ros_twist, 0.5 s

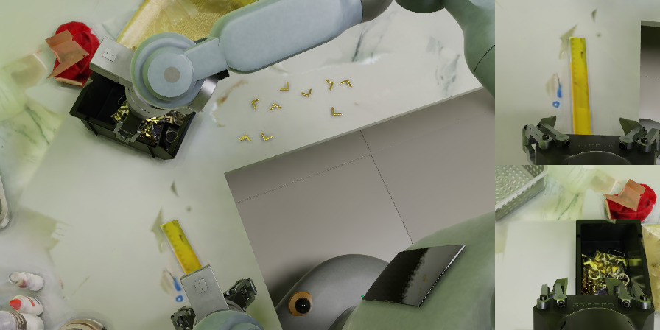R 585 14 134, 38 13 -91, 33 -95 0, 57. L 281 137 58, 29 -13 -95, -40 -92 0, 95. Camera 190 147 978, 21 -23 -95, -75 -66 0

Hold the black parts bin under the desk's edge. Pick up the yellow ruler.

right_twist: {linear: {x: 0.009, y: 0.011, z: 0.001}, angular: {x: 0.00, y: 0.02, z: 0.00}}
right_gripper: {position: 0.055}
left_twist: {linear: {x: 0.000, y: 0.000, z: 0.000}, angular: {x: 0.00, y: 0.00, z: 0.00}}
left_gripper: {position: 0.095}
